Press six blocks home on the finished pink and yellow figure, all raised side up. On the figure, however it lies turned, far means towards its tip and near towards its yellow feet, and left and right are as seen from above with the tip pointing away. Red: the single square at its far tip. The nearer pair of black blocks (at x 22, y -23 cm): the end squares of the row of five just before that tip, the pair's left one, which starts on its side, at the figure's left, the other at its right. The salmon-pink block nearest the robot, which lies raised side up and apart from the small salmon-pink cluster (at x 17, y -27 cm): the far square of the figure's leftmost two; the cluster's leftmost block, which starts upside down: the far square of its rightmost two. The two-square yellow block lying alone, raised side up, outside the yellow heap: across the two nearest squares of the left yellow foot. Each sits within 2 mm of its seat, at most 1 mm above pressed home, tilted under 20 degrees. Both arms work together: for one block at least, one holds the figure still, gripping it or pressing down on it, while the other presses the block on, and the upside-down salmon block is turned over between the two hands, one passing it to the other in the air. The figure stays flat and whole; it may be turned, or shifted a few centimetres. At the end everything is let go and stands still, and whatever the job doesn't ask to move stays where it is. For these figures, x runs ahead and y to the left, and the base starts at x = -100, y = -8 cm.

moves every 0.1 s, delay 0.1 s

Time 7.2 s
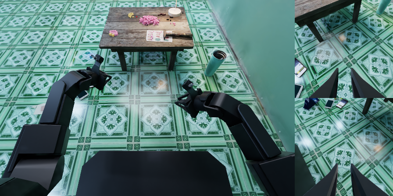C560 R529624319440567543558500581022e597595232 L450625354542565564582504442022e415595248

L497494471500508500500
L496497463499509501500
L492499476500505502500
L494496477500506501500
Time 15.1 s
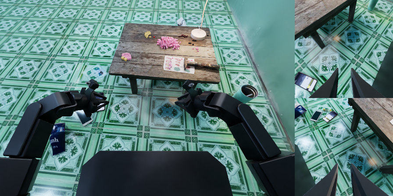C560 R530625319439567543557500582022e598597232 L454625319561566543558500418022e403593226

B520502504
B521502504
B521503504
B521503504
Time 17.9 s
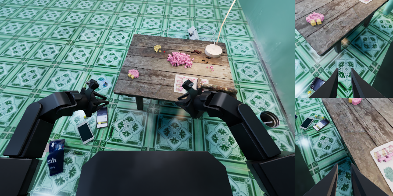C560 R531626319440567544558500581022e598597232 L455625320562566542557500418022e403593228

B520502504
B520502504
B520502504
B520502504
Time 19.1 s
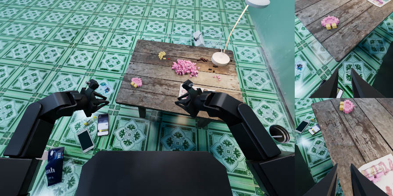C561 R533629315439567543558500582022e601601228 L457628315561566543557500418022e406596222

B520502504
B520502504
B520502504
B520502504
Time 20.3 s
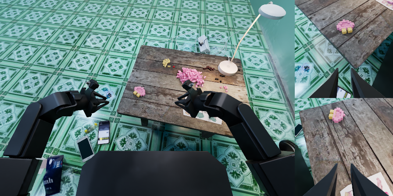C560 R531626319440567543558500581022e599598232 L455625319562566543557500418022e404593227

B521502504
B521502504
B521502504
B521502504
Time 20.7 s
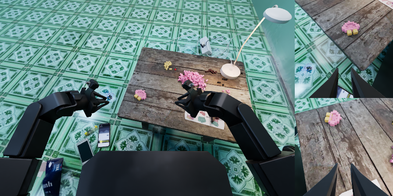C560 R528626319440567544559500581022e595598231 L453626320562566542557500418022e400593228

B520502504
B520502504
B520502504
B515502502
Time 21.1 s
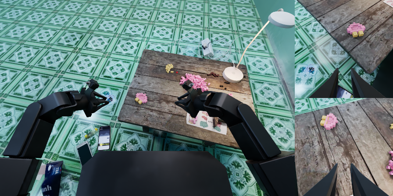C561 R533626320440567544559500581022e600598232 L457626321562566542557500418022e405594229

B511502501
B506502501
hold
hold
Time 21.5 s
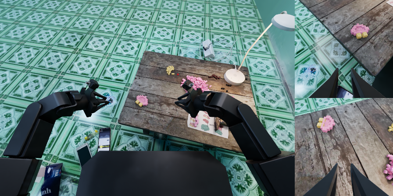C561 R530629315438567541555500583022e601601230 L455629313560566545560500420022e406596219

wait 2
Le488491503
Le476482507
L499501496499502502500e470476510
Le472475512
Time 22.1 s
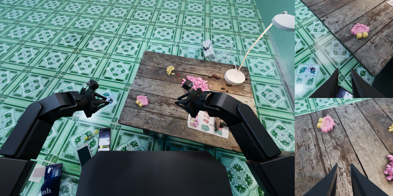C561 R530629315438567541555500583022e601601230 L454629313560567545560499420022e401592220

L504498500e472473515
Le470469517
L497502498e470466518
L497502499e472465521
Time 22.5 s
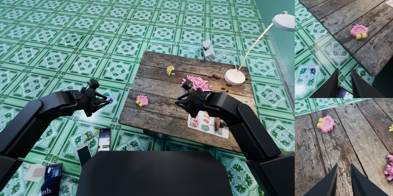C561 R530629315438567541555500583022e601601230 L455628313560566544559500419022e392584225

L498503498e474464523
L497503498e476463524
L496503497e479462525
L495503498e481462527
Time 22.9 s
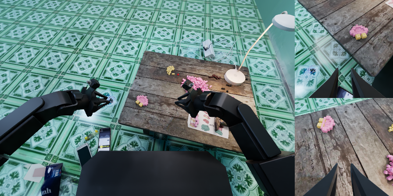C561 R530629315438567541555500583022e601601230 L456628314561566544559500419022e385574232

L495503498
L494503498
L497502500
L497503499
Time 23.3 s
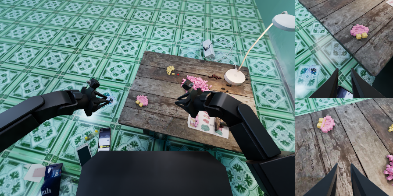C561 R530629315438567541555500583022e601601230 L456628313560567544559500419022e382568236

L496501501
L498500501
hold
hold
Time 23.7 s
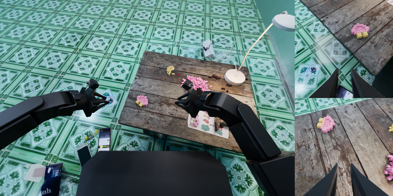C561 R530629315438567541555500583022e601601230 L455629313560567544560500420022e381566237

hold
hold
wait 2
Re511493507
Re522485513
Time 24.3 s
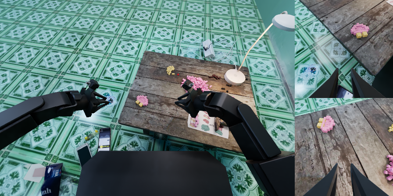C561 R530629315438567542556500583022e602600231 L455629313560567544560500420022e381566238

Re528480518
R499498499e526479520
R496498498e526477522
R499499498e528473524
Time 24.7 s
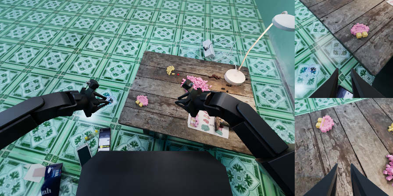C561 R530629316438567541556500583022e610594236 L455629313560567544560500420022e381566238

R502501499e528470527
R503502498e524473524
R503503498
R502502499
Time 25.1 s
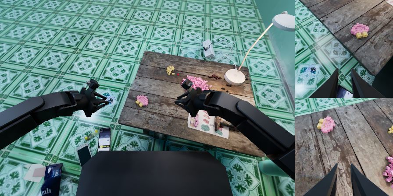C561 R530629315438567541554499584022e616587243 L455629313560567544560500420022e381566238

R502502500
R503501501
R502500501
hold
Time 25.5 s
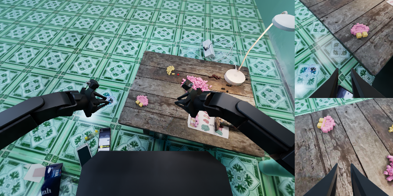C561 R530629315438567541555499583022e618586245 L455629313560567544560500420022e381566238

hold
hold
hold
hold
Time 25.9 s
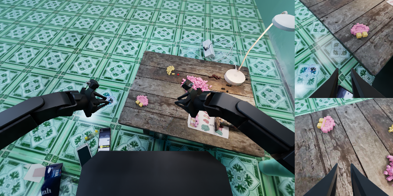C561 R530629315438567541555500583022e618585245 L455629313560567544560500420022e381566238

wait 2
R501501503
R501501505
R503502510
R504505513499501499500
R506507519
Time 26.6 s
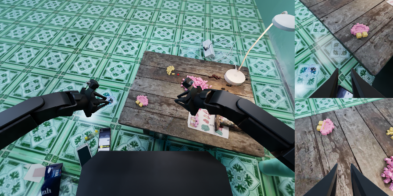C561 R530628318438566542555499584022e618584247 L455629313560567544560500420022e381566238

R505507522498501498500
R505507525
R502506526
R502508524
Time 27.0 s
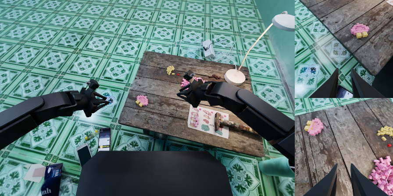C561 R533628326439568542555498583022e617583253 L455629313560567544560500420022e381566238

R504509524
R503508524499501499500
R503508524
R502507524
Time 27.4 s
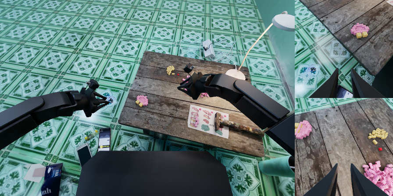C561 R535629335440568542555497583022e615582259 L455629313560567544560500420022e381566238

R503508524498502499500
R504508524
R502507523
R503508524498501499500
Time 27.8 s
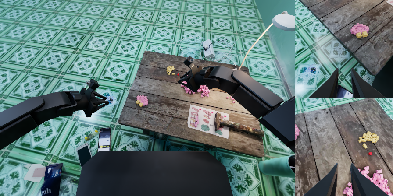C561 R536629345441569542556497583022e611580265 L455629313560567544560500420022e381566238

R503508524
R502508524
R503509524499501498500
R504509523
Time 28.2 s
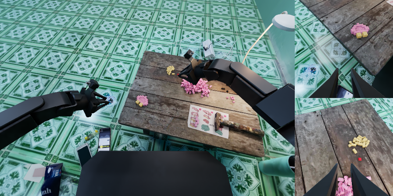C561 R537629354441569542556498583022e608577272 L455629313560567544560500420022e381566238

R504509523
R504512521
R503514518497501498500
R502515513497500498500
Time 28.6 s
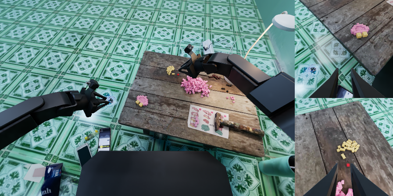C561 R539630363441569542556497583022e604574279 L455629313560567544560500420022e381566238

R501514510
R501514504
R500514500
R498514498498499499500
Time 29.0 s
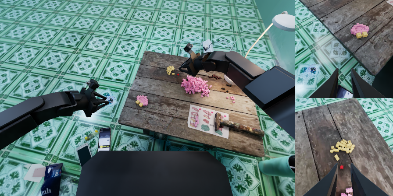C561 R540633367442570542556498583022e600573283 L455629313560567544560500420022e381566238

R496514499498498499500
R497513500
R497512500498499499500
R498511498
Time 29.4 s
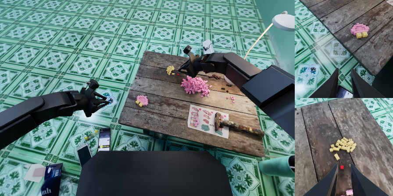C561 R540635367441570540555498584022e599572284 L455629313560567544560500420022e381566238

R498510499
R497509499
R496509499
R496509499498499499500
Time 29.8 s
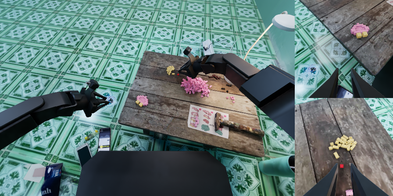C561 R540637367441571540555499584022e598572285 L455629313560567544560500420022e381566238

R496509498
R497507499
R497506499
R497506498
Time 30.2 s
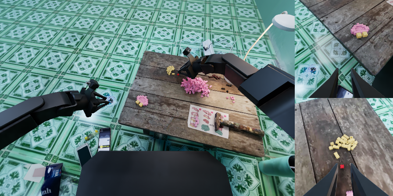C561 R540638367441571539555500584022e597572286 L455629313560567544560500420022e381566238

R496506498
R496504499
R498504499
R501503499
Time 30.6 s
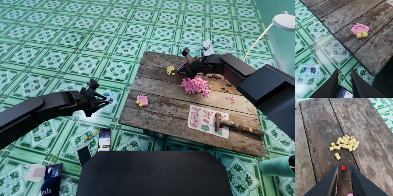C561 R539639367441571538554500584022e596572286 L455629313560567544560500420022e381566238

hold
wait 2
R500502500
R500504499500499500500
R499505500
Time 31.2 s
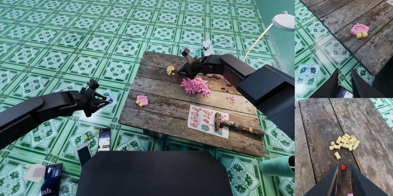C561 R539640366441572538554500584022e596572286 L455629313560567544560500420022e381566238

R498504501
R497502502500499500500
R498502502
R499502503
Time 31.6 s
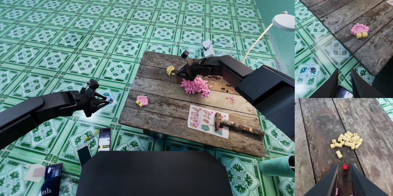C561 R539642366441572537553500585022e595572287 L455629313560567544560500420022e381566238

R499503502500499500500
R498503501
R499502502
R499500502
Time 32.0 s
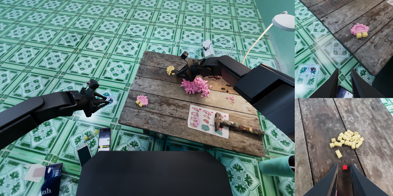C561 R539644366441572536552500585022e593572288 L455629313560567544560500420022e381566238

R499500502
R498498502
R497498502
R498498502
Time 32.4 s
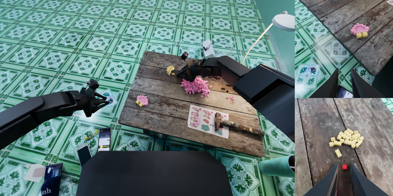C561 R539644366441572536552500585022e593572288 L455629313560567544560500420022e381566238

R498498502
R499498501
hold
hold
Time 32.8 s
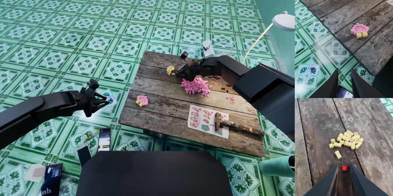C561 R539644366441572536552500585022e593572289 L455629313560567544560500420022e381566238

hold
R500500500500499500500
R500500500499498500500
hold
R501501502
R500502499
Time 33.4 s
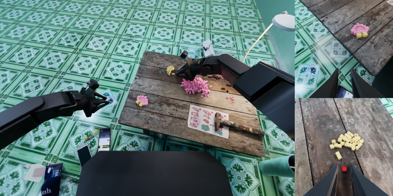C561 R538643366440572535551501586022e592571289 L455629313560567544560500420022e381566238

R500502498
R499502498
R499502499
hold
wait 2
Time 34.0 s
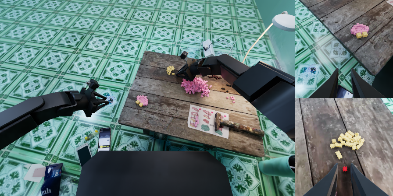C561 R538644366440572534551501586022e592571289 L455629313560567544560500420022e381566238

hold
hold
R500500500500499501500
hold
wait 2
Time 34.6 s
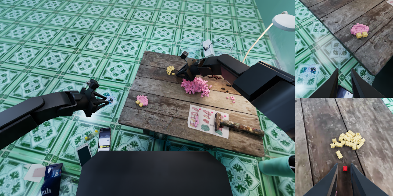C561 R538644366439572534550502587022e592570290 L455629313560567544560500420022e381566238

hold
R499499500500499500484
R500499500500499500484
R500500501500500500494
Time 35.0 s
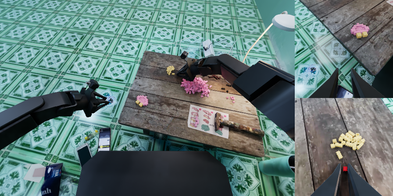C561 R538643366439572533549501587009e592570290 L455629313560567544560500420022e381566238

hold
hold
hold
R501501499500500500507
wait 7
R500497499 L505500502500500499479
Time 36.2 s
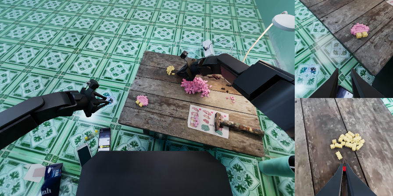C561 R538643366439572533549501587006e592570290 L455629313560567544560500420022e381566238

R500492500 L510500505499499498479
R497490500 L522500510499498495493
R501491501 L533501514498498492500
R501490498 L541502515497498490500
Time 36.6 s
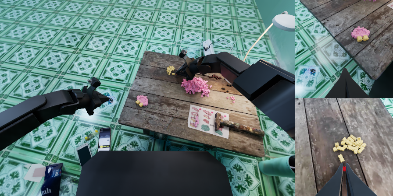C561 R537641366440573532548500588006e593570290 L459628315561565545561497421000e382568239

R500488494 L537505517497497492500
R498488492500501502500 L532505515498497493500
R495489486500502502500 L534505514497497492500
R491487481501503502500 L535505515497497492500
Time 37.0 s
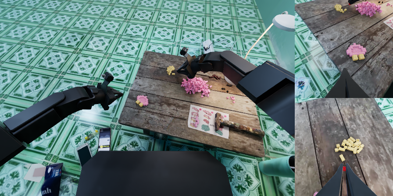C561 R537637365441574534550500587006e596571286 L472628321567559546563489423000e390576245

R488486478 L535504516497497492500
R484487472500501503500 L532506513497498493500
R483486470501504502500 L528508513498498494500
R482489467501502502500 L524508511498498495500
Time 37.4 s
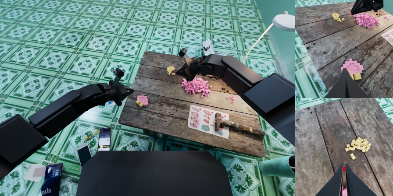C561 R534633357444574537555500584006e602577278 L484628327571553547564481425000e399583250

R480494463500501503500 L519508508498498496500
R482494466501503503500 L515507506498499497500
R482496462501503502500 L513508505498499497500
R488498473 L510506504
